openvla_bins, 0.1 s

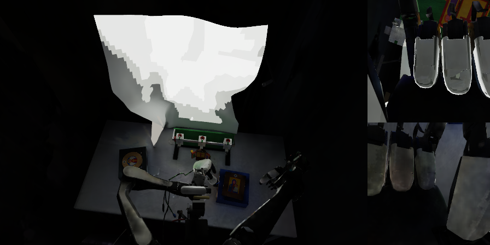R 425 324 1226, -98 0 19, -16 -48 -86, 24, tips 44 97 69, 47 47 75, 26 76 7, 41 75 -7, 54 72 -21. L 166 283 1180, 92 17 35, -13 -70 70, 39, tips 45 -102 69, 44 -38 72, 25 -71 7, 30 -78 -17, 50 -69 -22. Camera 1288, -2 -56 -83

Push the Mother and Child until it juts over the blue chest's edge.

128 128 128 128 128 128 81 128 128 128 128 128 128 128 128 128 128 128 128 128 128 128 131 130 130 135 126 141 122 128 128 128 128 128 128 128 128 128 128 128 128 128 128 128
